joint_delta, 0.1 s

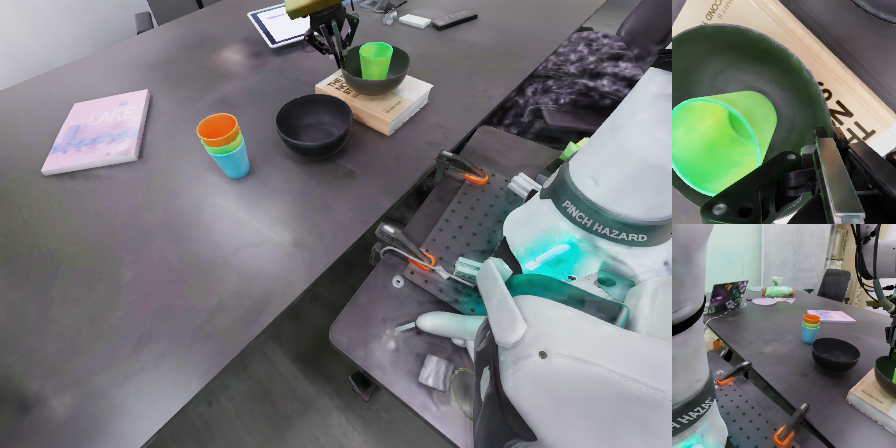R joints -5 31 -9 -108 -8 129 43, 559 -170 107, -21 -14 -97, 75 61 -25, 8. Camera 107 370 472, 38 -39 -84, -77 -63 -5

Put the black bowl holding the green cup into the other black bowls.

R505503496500486504513492
